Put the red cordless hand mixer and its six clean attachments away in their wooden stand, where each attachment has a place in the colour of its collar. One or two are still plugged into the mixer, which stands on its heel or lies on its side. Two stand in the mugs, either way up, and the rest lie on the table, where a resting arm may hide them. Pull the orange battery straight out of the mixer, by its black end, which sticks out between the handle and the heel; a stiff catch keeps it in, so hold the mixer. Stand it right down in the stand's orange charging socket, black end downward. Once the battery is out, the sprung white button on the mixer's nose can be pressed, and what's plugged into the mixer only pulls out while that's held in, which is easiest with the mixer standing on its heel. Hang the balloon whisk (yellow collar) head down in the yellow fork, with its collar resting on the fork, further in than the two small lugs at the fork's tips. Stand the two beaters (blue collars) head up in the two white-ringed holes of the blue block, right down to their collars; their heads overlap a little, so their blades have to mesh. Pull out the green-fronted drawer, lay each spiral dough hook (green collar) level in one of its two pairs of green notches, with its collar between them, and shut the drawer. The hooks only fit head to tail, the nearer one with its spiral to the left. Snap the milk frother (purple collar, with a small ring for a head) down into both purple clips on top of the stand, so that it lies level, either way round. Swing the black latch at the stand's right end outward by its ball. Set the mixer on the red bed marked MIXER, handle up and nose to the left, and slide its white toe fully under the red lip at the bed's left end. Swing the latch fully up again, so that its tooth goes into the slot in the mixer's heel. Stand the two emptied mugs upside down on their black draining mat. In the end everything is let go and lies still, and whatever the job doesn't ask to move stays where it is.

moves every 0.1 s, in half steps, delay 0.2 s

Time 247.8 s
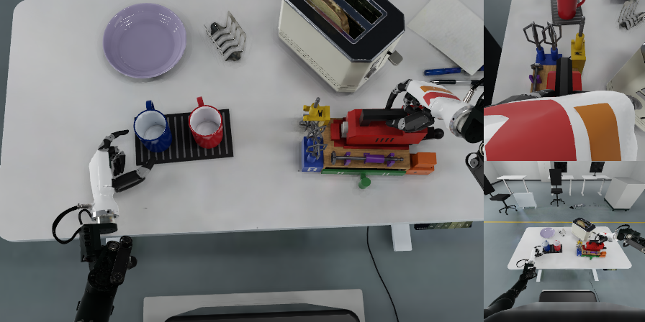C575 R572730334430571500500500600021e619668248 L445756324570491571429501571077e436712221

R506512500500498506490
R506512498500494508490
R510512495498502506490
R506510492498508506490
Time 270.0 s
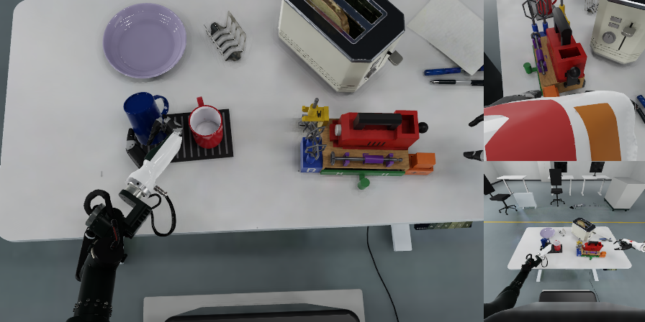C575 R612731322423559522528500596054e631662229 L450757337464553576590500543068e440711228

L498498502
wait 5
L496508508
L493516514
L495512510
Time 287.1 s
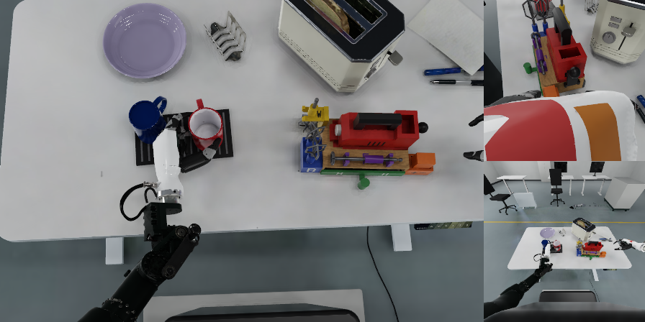C575 R612731322423559522528500596055e631662229 L481747331574493567433503574069e443711229

L500486494477496471500e502510470
L492490502478492467500
L496488502480494467500
L494488504482494469500
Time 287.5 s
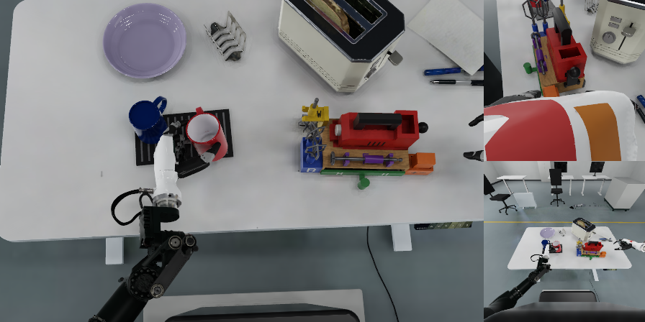C575 R612731322423559522528500596055e631662229 L481743327571490570434526571069e437712222

L494488504482494469500
L494490502484494467500
L494488504486494465500
L496490504486494463500
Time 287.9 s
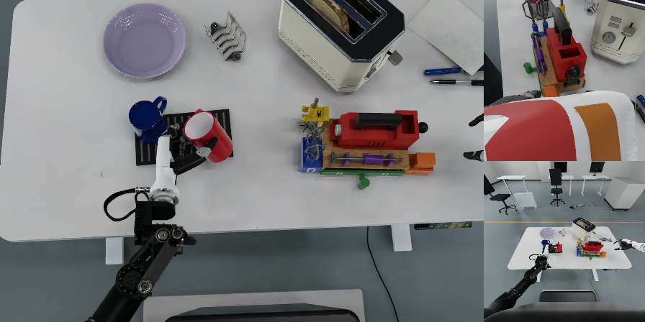C575 R612731322423559522528500596055e631662229 L480741327565485574441551562069e437712221

L496490502488492463500
L494494502490490463500
L496494502492490464500
L496494502492490466500e502502496
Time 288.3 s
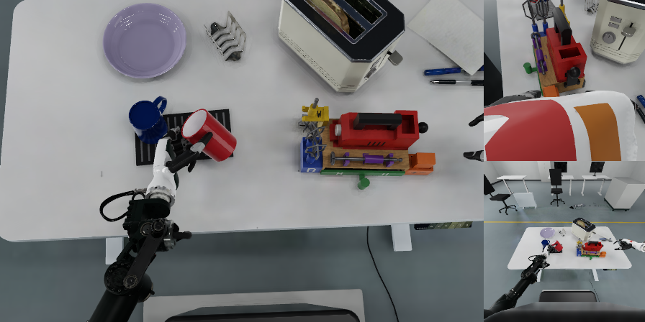C575 R612731322423559522528500596055e631662229 L479740328556476579455571553069e438713220

L494496502492490464500e498500498
L494496504494488466500
L494498504494486466500
L496500502494484466500
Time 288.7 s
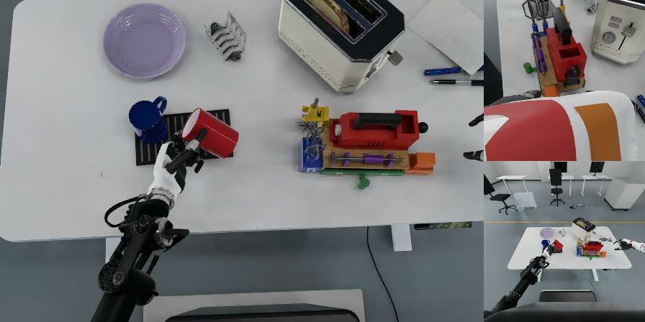C575 R612731322423559522528500596056e631662229 L478739328542468585472585546069e440714218

L494500502494482466500e506502496
L496502502494482466500e502500498
L498502502494484470500
L498502502492482468500
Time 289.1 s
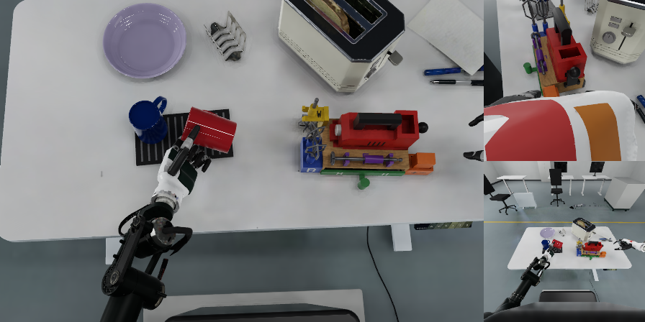C575 R612731322423559522528500596056e631662229 L477738328522464591490592539069e444715217

L494504502492480466500
L494504502492480466500e512502499
L494506500490480467500e500500502
L498506502489484471500
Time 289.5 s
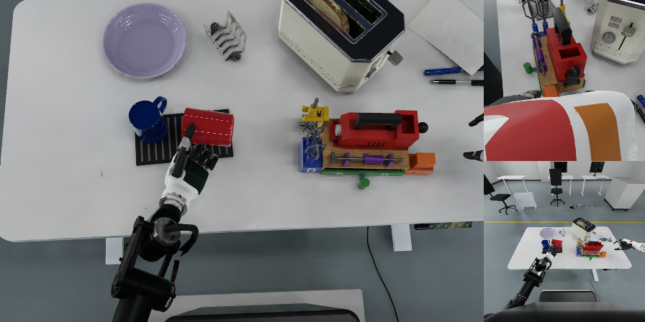C575 R612731322423559522528500596056e631662229 L477739329500466594509594534069e448715215

L502502504492484470500
L498502504490482467500
L500506502488484469500
L500504504488486469500
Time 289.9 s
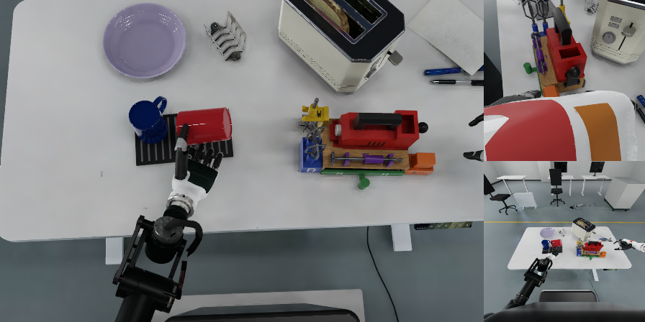C575 R612731322423559522528500596056e631662229 L475742328478479595529592527069e449715216

L500504504488486469500
L498502506490486467500
L500502506490488467500
L496506506488488467500
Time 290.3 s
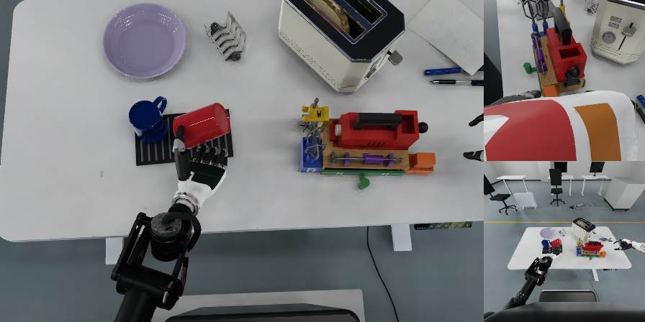C575 R612731322423559522528500596056e631662229 L476743328465496594548585522069e449715218

L496508504488490465500
L494508504488490465500
L494510506488490465500
L494510506490492465500
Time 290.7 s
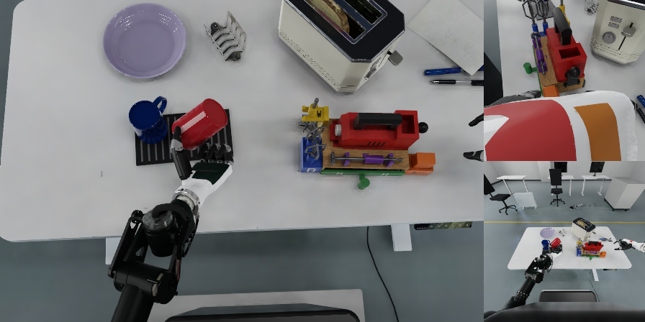C575 R612731322423559522528500596056e631662229 L475745329460512591565574519069e449715219

L496510504492494464500e482496509
L496510504492494462500e476496509
L494510506494496466500
L494510506494496464500
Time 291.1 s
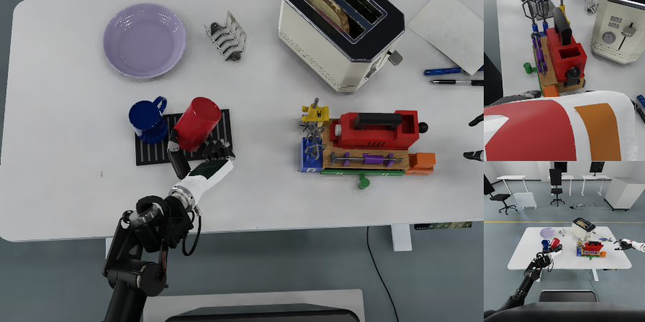C575 R612731322423559522528500596056e631662229 L475749329462533586584552517069e447714220

L492512504494494464500
L492512504496494464500e475494511
L494512504498496462500e469492514
L494514504500498464500
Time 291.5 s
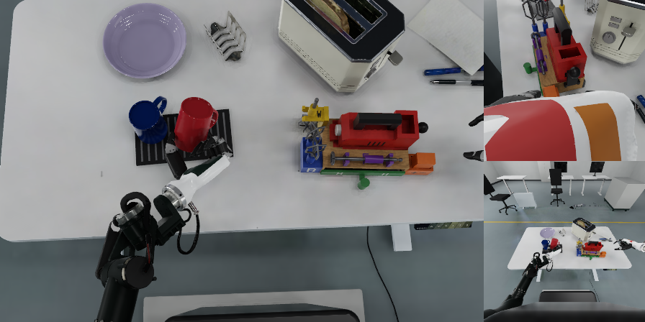C575 R612731322423559522528500596056e631662229 L474751329470546584594527518069e444714221

L496514504500496462500
L494516504499496476500
L496518504500498492500e483490517
L500514504500498496500e479490519
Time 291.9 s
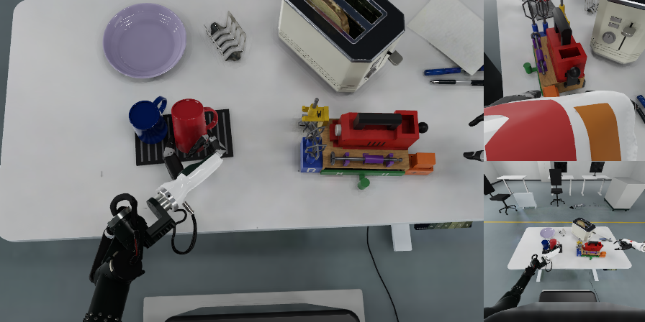C575 R612731322423559522528500596056e631662229 L473755329481553583598505520069e441712224

L500514502500500498500
L500510502
L498512504500500496500
L502510504
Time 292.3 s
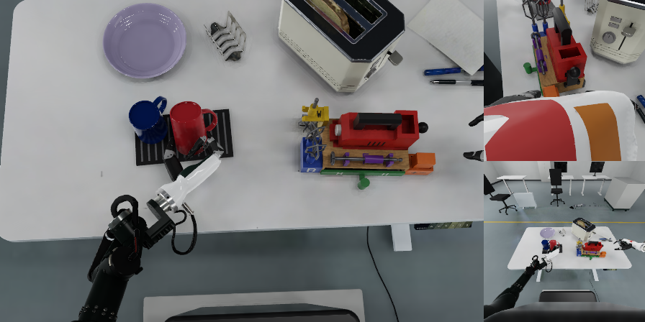C575 R612731322423559522528500596056e631662229 L473758329481553583598502521069e439711226

L502504502e491492514
Le490494507
hold
L502496504
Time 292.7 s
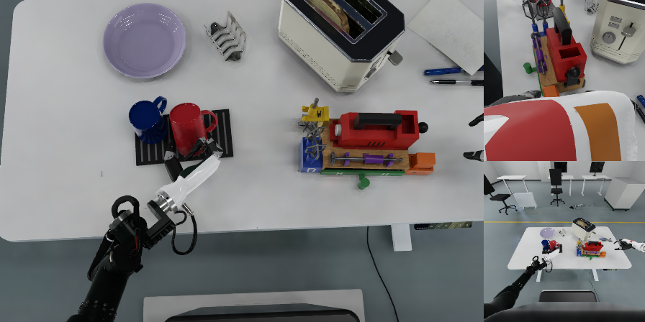C575 R612731322423559522528500596056e631662229 L473759329482554583598500520069e439710228

L500496504
L500498504
hold
hold
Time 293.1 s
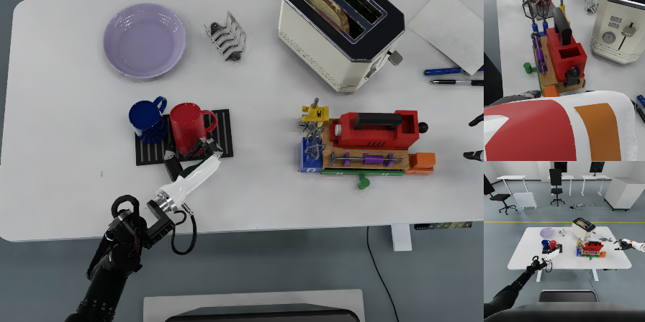C575 R612731322423559522528500596056e631662229 L473759330482553583598500520069e438710228

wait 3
L502508504
L502516508
L502514508
L500512502
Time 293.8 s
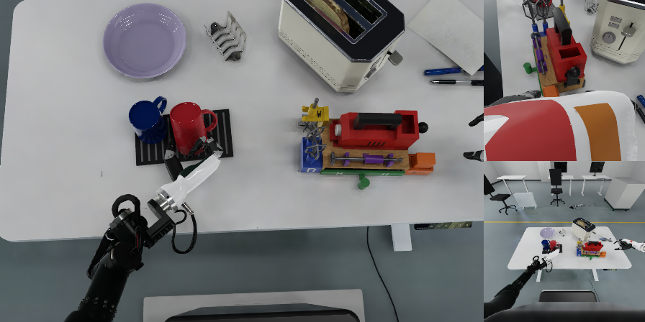C575 R612731322423559522528500596056e631662229 L473761331483553583598500520069e439710230

L500512496
L500514494
L500518492
L501520490e496494508
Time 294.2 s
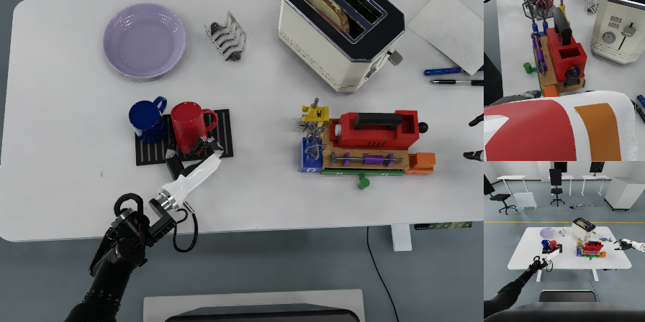C575 R612731322423559522528500596056e631662229 L473762331483552584598499521069e441709233

L501520490496500500508e494496506
L501520488
L499518490494502504500
L499518490494500504500
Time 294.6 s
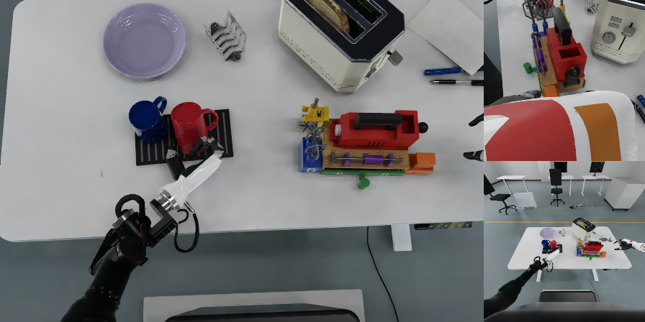C575 R612731322423559522528500596056e631662229 L474762331483551584598498521069e440708234

L499518490
L497520488496500502514
L497520488
L496516492496500502493
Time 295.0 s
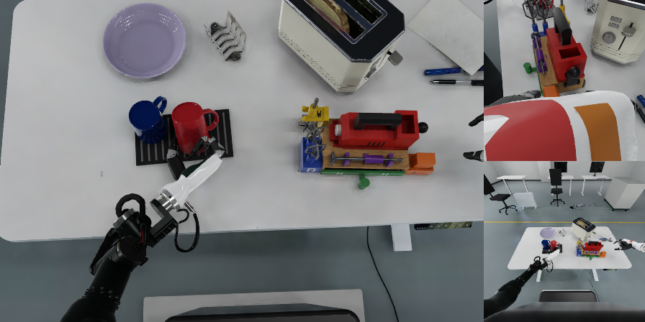C575 R612731322423559522528500596056e631662229 L474762331483551584598499521069e440708234

L500500500500500498491
hold
hold
hold
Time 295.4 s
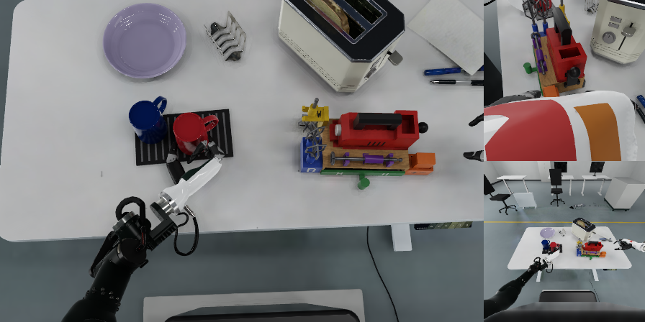C575 R612731322423559522528500596056e631662229 L473765329483553583598500521069e441708233

hold
hold
hold
L500500500500500500516
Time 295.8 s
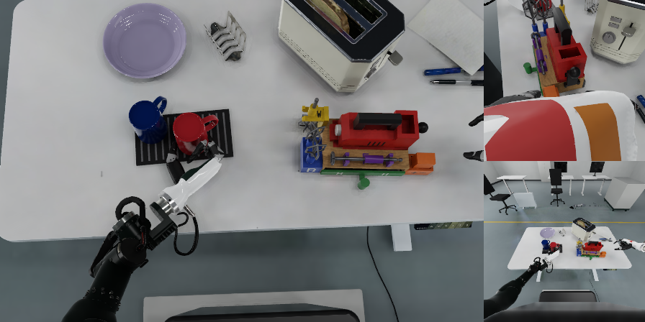C575 R612731322423559522528500596056e631662229 L473765330483553583598499521069e441708234

L500500500500500500516
L500500500500500500508
hold
hold
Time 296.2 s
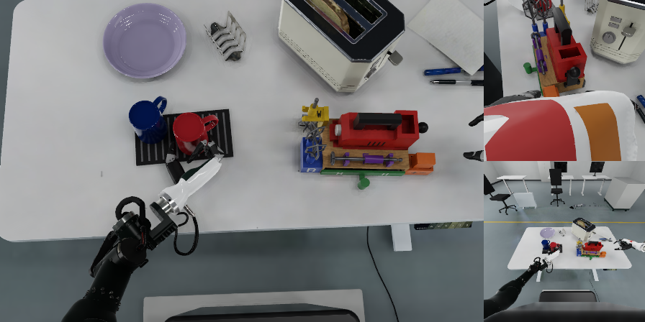C575 R612731322423559522528500596056e631662229 L473765330483553583598499521076e440709233

hold
L505494476
L509486450
L499468432500500504500
L492446427500500508500
L489450441503500520506
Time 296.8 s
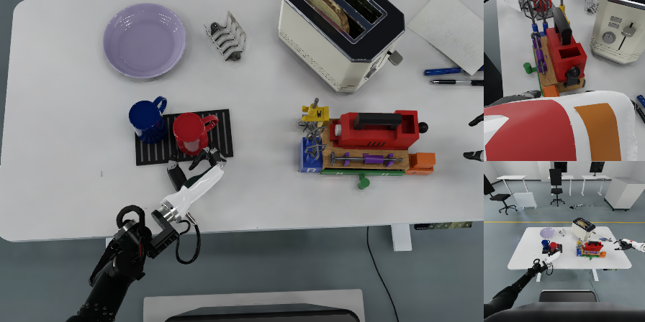C575 R612731322423559522528500596056e631662229 L475761322482553583598501520076e435711223

L486464455504502532506
L488476469504502536500
L489482479504502538500
L491488484504502538500
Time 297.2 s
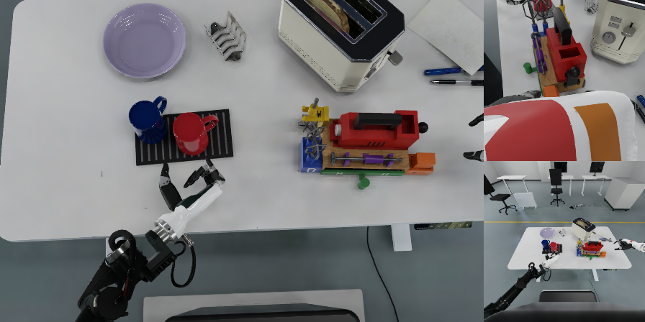C575 R612731322423559522528500596056e631662229 L471752313472546584596521521079e427711211

L489488487506502536500
L489490487506502536500
L489492489508502538500
L491492489508502536500
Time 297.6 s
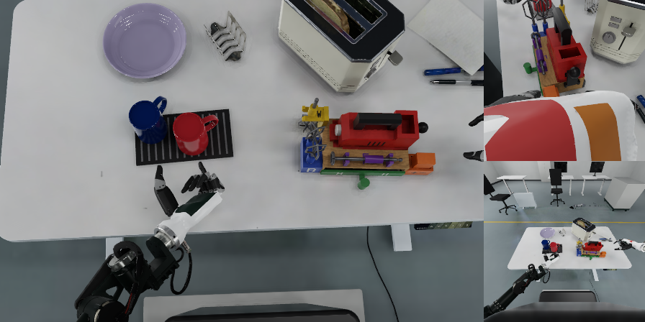C575 R612731322423559522528500596056e631662229 L469749311462534586588544521079e425710209

L490494491508504536500
L488492493510504537500
L488492495510504537500
L488492495510506537500
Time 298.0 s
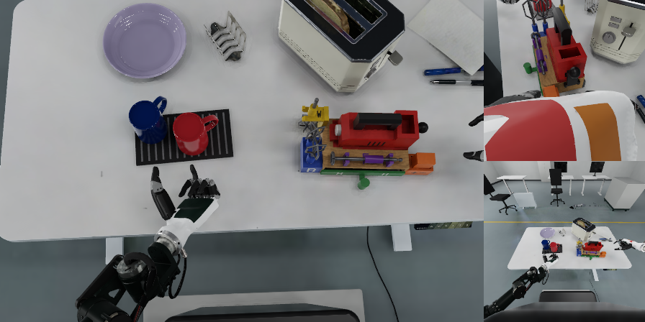C575 R612731322423559522528500596056e631662229 L466748309456517588572565523079e423709209

L488492495510508537500
L488494497510508537500
L488496497510508535500
L486498497510510537500
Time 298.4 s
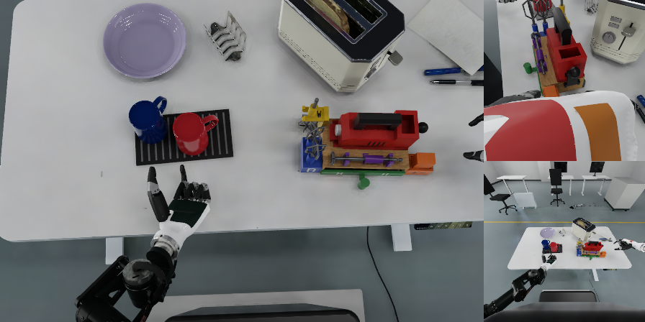C575 R612731322423559522528500596056e631662229 L463746309459495591551582527079e421708210

L484498499510510537500e494498496
L484498501510512537500e496498494
L482502499508510534500
L482502499506510536500
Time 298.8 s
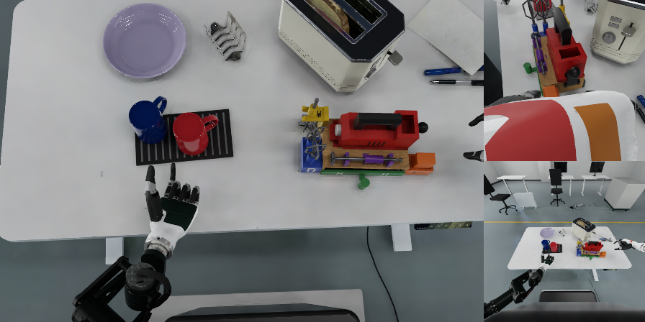C575 R612731322423559522528500596056e631662229 L461744309470477593529590532079e419706210

L484500501506512536500
L484498503506514536500
L484500503506514536500e486490499
L484500505504514536500e490492497
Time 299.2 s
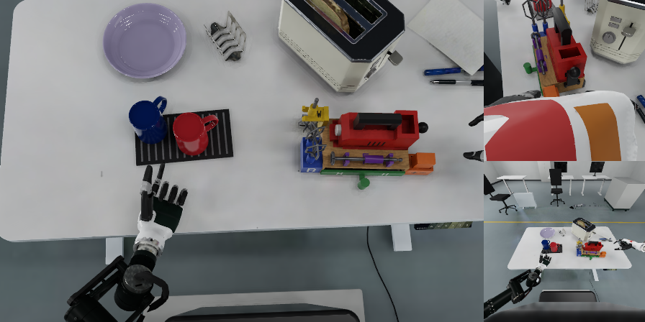C575 R612731322423559522528500596056e631662229 L457744309484468593510593534079e416705211

L480502503502512536500
L480500505504512536500
L484500507504512536500
L484502507502512538500
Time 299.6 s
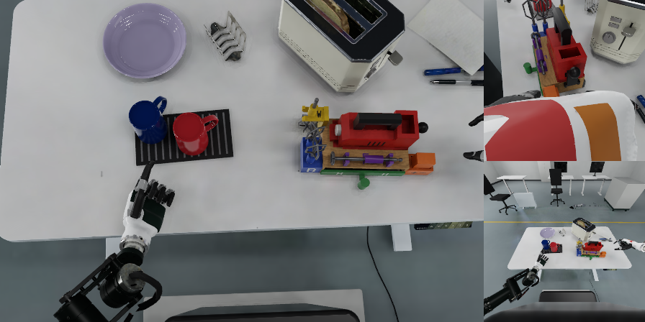C575 R612731322423559522528500596056e631662229 L454744310505462593486591538079e413702213

L484502507502512538500
L484502509502512536500
L486502509502512536500e491490510
L485502511502512538500e494492508
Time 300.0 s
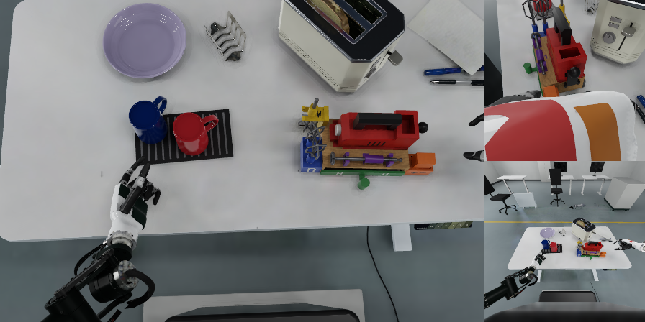C575 R612731322423559522528500596056e631662229 L451744312523465591465584542079e410698216

L481504511504508536500
L481504511504510538500
L485506511504510538500
L483504513506510538500
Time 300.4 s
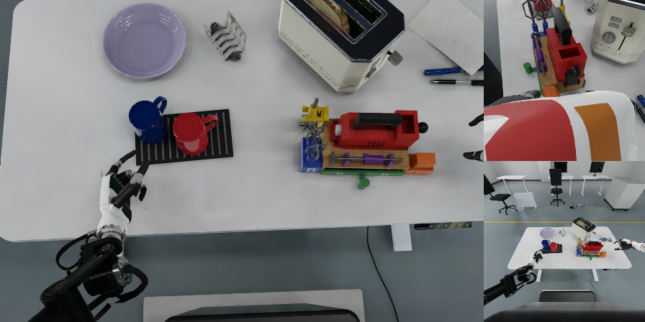C575 R612731322423559522528500596056e631662229 L448745314538470588449572546079e409696219

L485506513506510536500
L483508513506510536500
L485508513506510538500
L485508515508510538500
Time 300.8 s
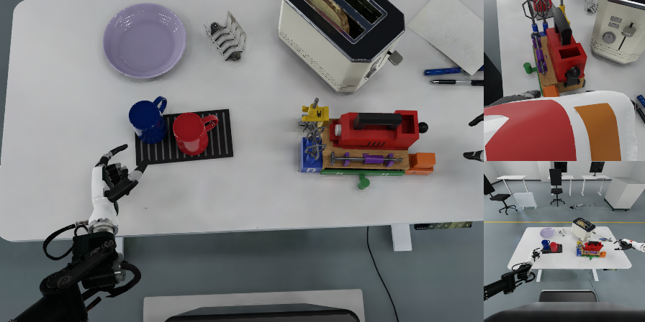C575 R612731322423559522528500596056e631662229 L445746317551479583435554553079e408694223

L487508517510510537500
L483514515508508534500
L481516515508510532500
L483518523510512533500
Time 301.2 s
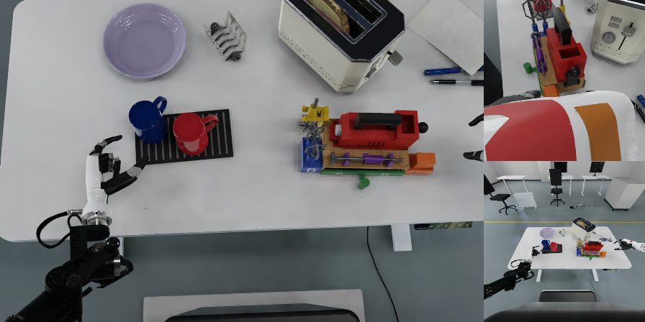C575 R612731322423559522528500596056e631662229 L442748321563491577427527563079e410696225

L489518525510512531500
L493512518507508520500
L501508514503506512500
L507506516502504508500
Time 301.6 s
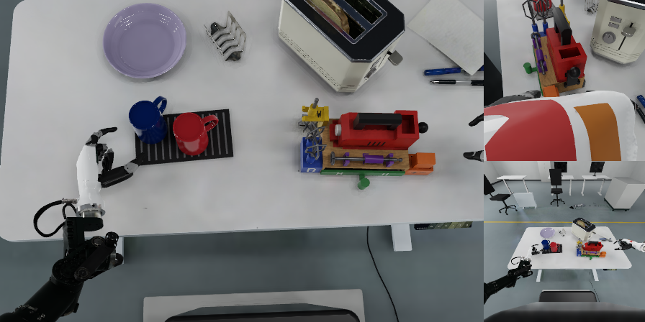C575 R612731322423559522528500596056e631662229 L440751325569499572428510569079e414697228

L507506514502504506500e520516499
L505506512502504506500e520518495
L497510510502498504500
L501506510502500504500
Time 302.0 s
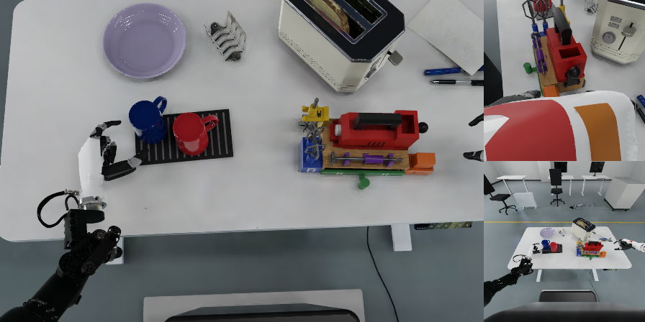C575 R612731322423559522528500596056e631662229 L441752328572502569431503572079e417699230

L505502512502504504500
L504502508
hold
hold
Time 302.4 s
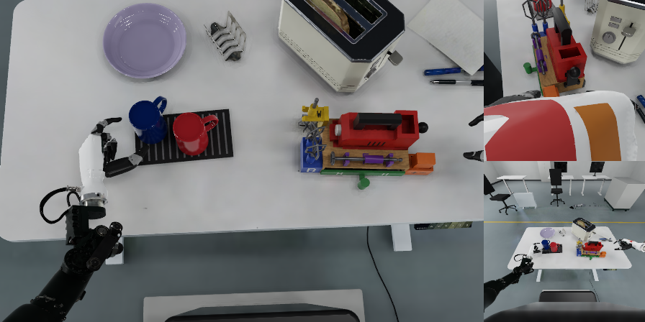C575 R612731322423559522528500596056e631662229 L441753330572503569431501573079e420700231

hold
hold
L513500511
L521500521
L523498523
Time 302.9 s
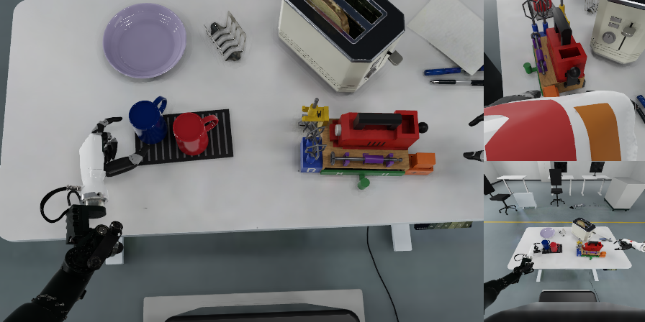C575 R612731322423559522528500596056e631662229 L442753331573504569431501573079e421701232

L515500519
L509500511
L508500508
L507502510e516510499
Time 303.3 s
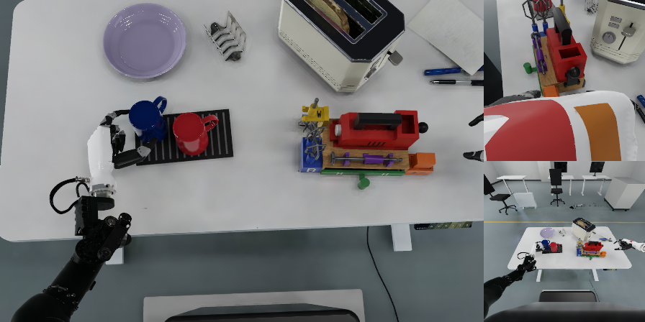C575 R612731322423559522528500596056e631662229 L446753335573503568432501573079e425701235

L509500511e518510499
L502502508
L506504508
L508500508
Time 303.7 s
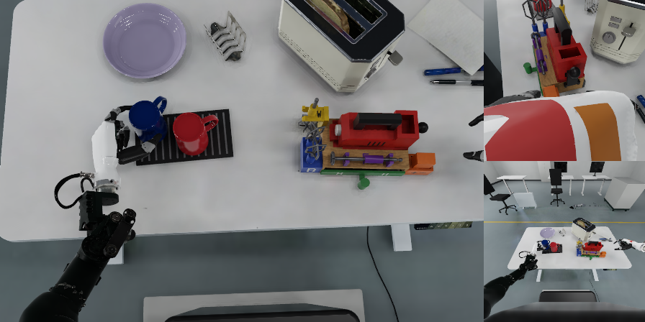C575 R612731322423559522528500596056e631662229 L448753337573504568432501573079e427702236

L502498506500498500476
L498498502500498500476
L498500500500500500491
hold
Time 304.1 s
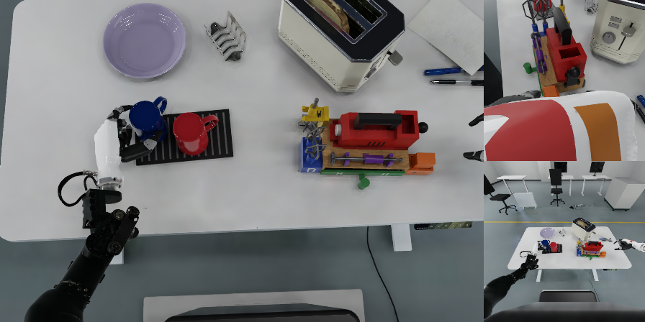C575 R612731322423559522528500596056e631662229 L449753338573504569431501573066e429702237

hold
hold
L498500500500498500506
hold
hold
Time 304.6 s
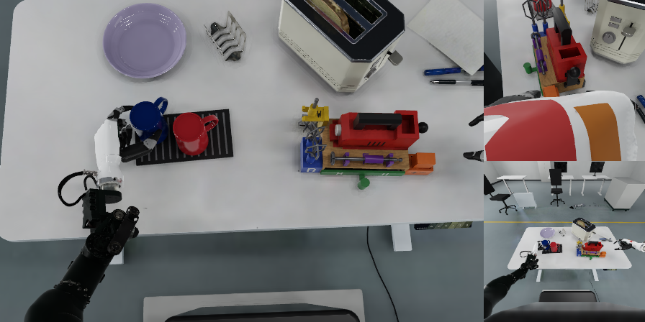C575 R612731322423559522528500596056e631662229 L448753338573504569431501573066e429702237

hold
L504494492
L507488484
L505498484
L505508486
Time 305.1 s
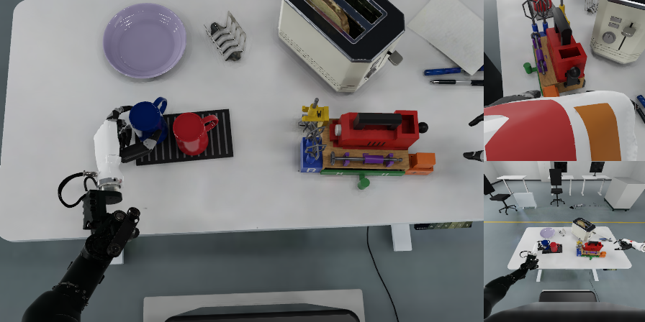C575 R612731322423559522528500596056e631662229 L449752337572504569431501572066e428702236

L505512488
L506508494e509510488
L502504498e508508492
L496502500
